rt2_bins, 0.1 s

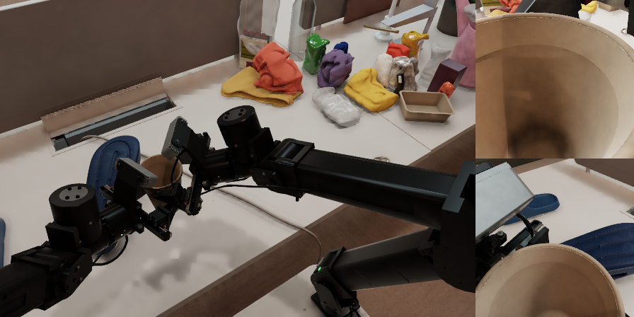R 297 -105 211, 56 75 -36, 80 -60 0, 77. L 299 -102 165, 33 -90 -29, -94 -35 0, 63. Camera -123 -1 702, 58 -36 -73, -54 -84 0

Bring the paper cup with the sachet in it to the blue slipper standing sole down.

0 128 128 128 128 128 128 66 128 128 128 128 128 128 104
